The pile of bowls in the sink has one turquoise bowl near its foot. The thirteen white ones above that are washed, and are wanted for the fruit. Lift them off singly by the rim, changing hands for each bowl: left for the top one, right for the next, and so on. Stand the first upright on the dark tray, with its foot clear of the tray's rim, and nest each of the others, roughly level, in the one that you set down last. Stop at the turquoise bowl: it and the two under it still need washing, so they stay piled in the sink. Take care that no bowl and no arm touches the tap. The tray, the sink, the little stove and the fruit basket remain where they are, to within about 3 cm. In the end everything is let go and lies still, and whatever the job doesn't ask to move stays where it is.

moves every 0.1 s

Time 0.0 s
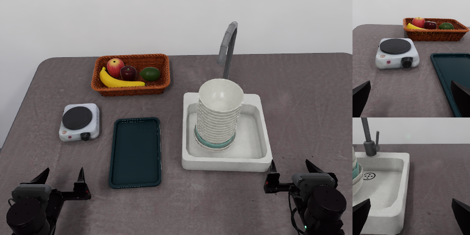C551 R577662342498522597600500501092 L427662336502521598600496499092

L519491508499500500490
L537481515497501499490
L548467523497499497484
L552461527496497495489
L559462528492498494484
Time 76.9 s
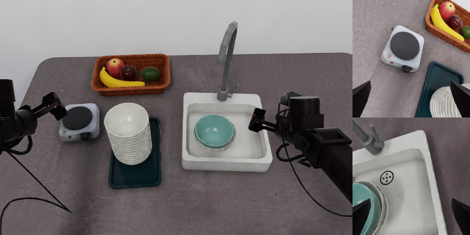C551 R567655368488568573594531487091 L419631355497571570587467537091

done
